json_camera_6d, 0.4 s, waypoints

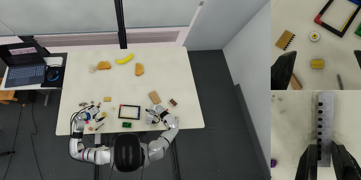R 119 213 1084, -5 50 86, -94 -32 13, 18. L -245 162 967, 62 -10 78, 50 81 -30, 82. Camera 1104, 0 -35 -94
{"right": {"position": [0.119, 0.213, 1.084], "rotation": [-0.347, 0.801, -0.487, -0.937, -0.324, 0.134], "gripper": 0.018}, "left": {"position": [-0.245, 0.162, 0.967], "rotation": [0.598, -0.579, -0.554, 0.504, 0.809, -0.303], "gripper": 0.082}}

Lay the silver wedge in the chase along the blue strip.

{"right": {"position": [0.108, 0.202, 1.061], "rotation": [-0.332, 0.805, -0.491, -0.939, -0.334, 0.088], "gripper": 0.004}, "left": {"position": [-0.232, 0.161, 0.968], "rotation": [0.653, -0.426, -0.627, 0.393, 0.897, -0.201], "gripper": 0.040}}
